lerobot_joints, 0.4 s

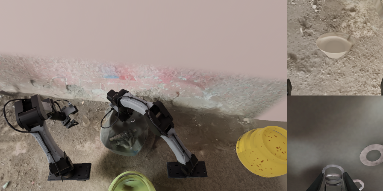R joints 48 137 113 -69 0 0, 297 26 268, -4 -4 -100, 75 -66 0, 19. L joints 26 128 62 -19 29 78, 355 394 165, 28 -40 -87, -80 -59 1, 97. Camera -149 -49 1232, 54 -3 -84, -2 -100 3
{"right_j1.pos": 48.3, "right_j2.pos": 137.0, "right_j3.pos": 113.3, "right_j4.pos": -69.2, "right_j5.pos": -0.1, "right_j6.pos": 0.0, "right_grip.pos": 20, "left_j1.pos": 26.1, "left_j2.pos": 127.9, "left_j3.pos": 61.9, "left_j4.pos": -19.2, "left_j5.pos": 29.4, "left_j6.pos": 78.3, "left_grip.pos": 99}

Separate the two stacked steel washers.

{"right_j1.pos": 48.3, "right_j2.pos": 136.0, "right_j3.pos": 114.7, "right_j4.pos": -70.2, "right_j5.pos": 0.1, "right_j6.pos": 0.0, "right_grip.pos": 18, "left_j1.pos": 26.1, "left_j2.pos": 127.9, "left_j3.pos": 61.9, "left_j4.pos": -19.2, "left_j5.pos": 29.4, "left_j6.pos": 78.3, "left_grip.pos": 100}
